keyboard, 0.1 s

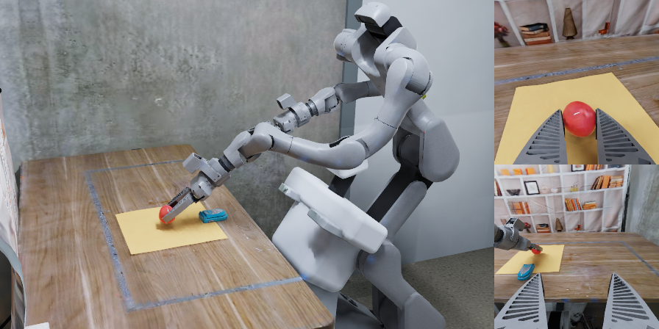R 16 659 2080, -87 37 -31, -33 1 94, 119. L -256 795 1722, -76 64 -11, -15 0 99, 58. Camera 845, 0 34 94, 100 0 0

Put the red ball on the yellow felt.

R> x1 L> f2 x5
